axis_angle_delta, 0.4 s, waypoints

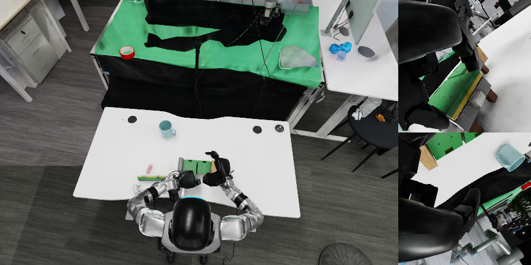R 337 -47 155, 31 75 -58, 83 8 55, 89, tips -15 31 131, -16 135 130, -48 45 63. L 276 39 53, 50 -1 -87, 0 100 -1, 71, tips 2 -45 133, 0 -128 133, -40 -46 63. Camera -133 -16 1255, 51 1 -86, 5 -100 2

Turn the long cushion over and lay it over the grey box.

right position: 0.0 0.0 0.0; gripper: 9.5; thumb: 0.0 0.0 0.0; index: 0.0 -0.1 0.0
left position: -0.1 -0.1 -0.1; rotation: 0.36 -0.07 -0.93 0.4; gripper: 3.4; index: 0.0 0.0 0.0
